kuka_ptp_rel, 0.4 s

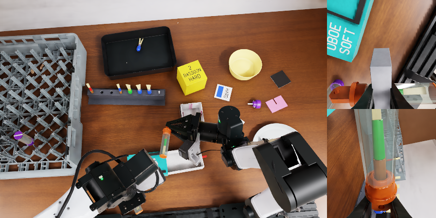R joints 17 97 19 59 -54 -89, 270 -21 116, 29 94 -19, 31 9 95, 19. L joints -56 61 49 -71 2 9, 89 99 136, 2 -12 -99, -91 -41 3, 16. Camera 21 11 915, 36 -2 -93, -8 -100 -1

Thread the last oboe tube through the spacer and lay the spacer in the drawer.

R: PTP_REL {A1 8.60, A2 3.24, A3 1.38, A4 3.27, A5 2.47, A6 -5.13}
R: GRIP(15.9)
L: PTP_REL {A1 -1.91, A2 -2.54, A3 -1.56, A4 0.14, A5 0.38, A6 8.23}
L: GRIP(0.0)
